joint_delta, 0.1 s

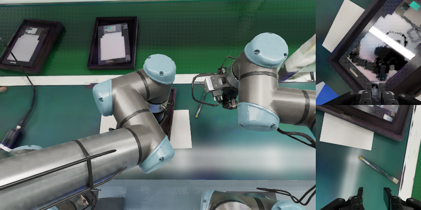R joints 82 -104 135 -130 -86 71, 386 -204 141, 16 5 -99, 97 19 16, 39. L joints 30 -88 124 -112 -96 87, 271 46 93, -22 16 -96, 53 -81 -26, 15. Camera 74 -14 779, 40 3 -91, 0 -100 -4

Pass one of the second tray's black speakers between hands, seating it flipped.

R536418623275611751501 L670670260838390573485
